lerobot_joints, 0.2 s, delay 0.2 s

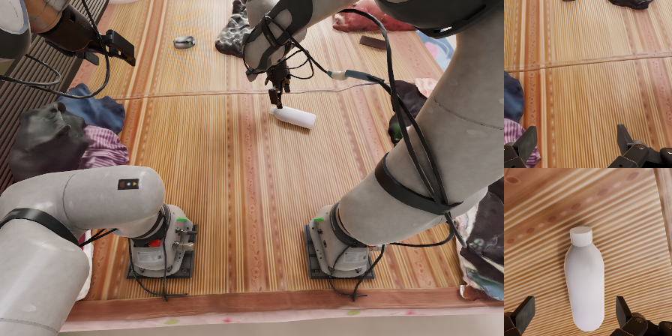R joints 20 19 4 -122 -19 123 -30, 477 -135 113, -13 -33 -94, 92 -40 1, 89. L joints 7 -64 3 -164 -2 127 12, 345 335 380, 45 -1 -89, -4 -100 0, 89. Camera -96 -6 712, 41 0 -91, 0 -100 0
{"right_j1.pos": 20.2, "right_j2.pos": 18.6, "right_j3.pos": 4.2, "right_j4.pos": -121.7, "right_j5.pos": -19.0, "right_j6.pos": 123.4, "right_j7.pos": -29.7, "right_grip.pos": 100, "left_j1.pos": 7.1, "left_j2.pos": -63.5, "left_j3.pos": 3.2, "left_j4.pos": -164.4, "left_j5.pos": -2.5, "left_j6.pos": 127.2, "left_j7.pos": 11.8, "left_grip.pos": 100}

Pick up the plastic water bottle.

{"right_j1.pos": 20.7, "right_j2.pos": 21.3, "right_j3.pos": 4.4, "right_j4.pos": -118.1, "right_j5.pos": -20.0, "right_j6.pos": 120.9, "right_j7.pos": -31.8, "right_grip.pos": 100, "left_j1.pos": 7.1, "left_j2.pos": -63.5, "left_j3.pos": 3.2, "left_j4.pos": -164.4, "left_j5.pos": -2.5, "left_j6.pos": 127.2, "left_j7.pos": 11.8, "left_grip.pos": 100}
